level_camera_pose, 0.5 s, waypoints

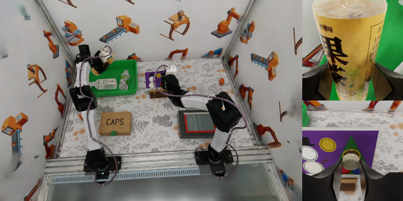R 76 802 650, -11 26 96, 99 0 11, 29. L -356 840 809, 38 65 65, 57 39 -72, 62. Camera 950, -2 85 52, 100 2 0
R519701412489526596599500511029 L411710452538565565557539428062

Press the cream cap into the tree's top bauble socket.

R519703415489527596599500512025 L406721451537570561557534426059
